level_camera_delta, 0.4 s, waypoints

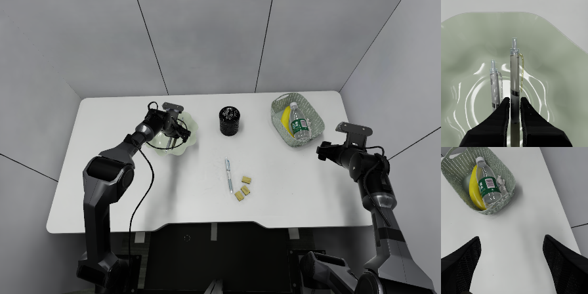R 341 678 308, 12 82 56, 97 1 -22, 73. L -194 864 476, 7 95 29, 96 1 -27, 10. Camera 899, -2 90 43, 100 2 0

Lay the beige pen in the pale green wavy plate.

R500500500500500500499 L498499503501499500494
